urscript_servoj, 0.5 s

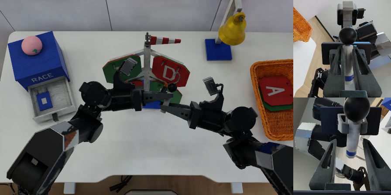R joints 30 106 -36 -79 44 66, 296 -28 314, 27 96 10, 51 -6 -86, 39. L joints -32 118 -59 -70 -55 -70, 322 -31 327, 4 -99 10, -50 7 86, 14. Camera 39 25 1035, 36 0 -93, -1 -100 0
servoj([0.5211, 1.8578, -0.6259, -1.3701, 0.7739, 1.1604]) # right
rq_move(151) # right
servoj([-0.5542, 2.0590, -1.0340, -1.2283, -0.9535, -1.2297]) # left
rq_move(219) # left

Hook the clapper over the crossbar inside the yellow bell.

servoj([0.5344, 1.8695, -0.6479, -1.3506, 0.7657, 1.1541]) # right
rq_move(150) # right
servoj([-0.5542, 2.0582, -1.0340, -1.2283, -0.9520, -1.2292]) # left
rq_move(255) # left
